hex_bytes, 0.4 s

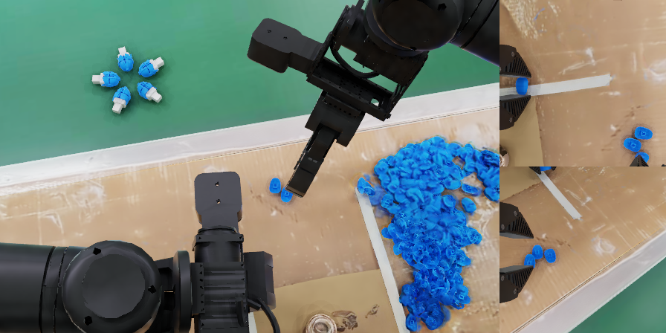R 70 719 262, -25 93 -28, 36 36 86, 36. L -14 738 97, 1 100 1, 100 -1 6, 23. Camera 768, 0 93 36, 100 0 0

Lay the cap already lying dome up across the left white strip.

80E87781B8267848D6A7E7C584486081480263CD94
